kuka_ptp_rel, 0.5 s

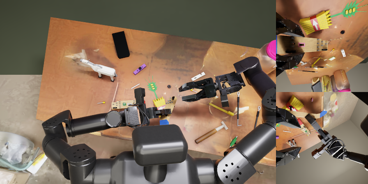R joints -93 -55 124 -62 13 -83 -11, 365 -173 249, -11 93 -34, 48 36 80, 57. L joints -41 42 -79 -124 122 3 42, 303 -107 133, 21 -70 -68, -4 -70 71, 46. Camera 13 58 1315, 32 -1 -95, -1 -100 1

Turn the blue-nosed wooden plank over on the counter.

R: GRIP(57.0)
L: PTP_REL {A1 -5.69, A2 -9.83, A3 -6.41, A4 4.06, A5 -10.83, A6 4.85, A7 10.06}
L: GRIP(1.2)
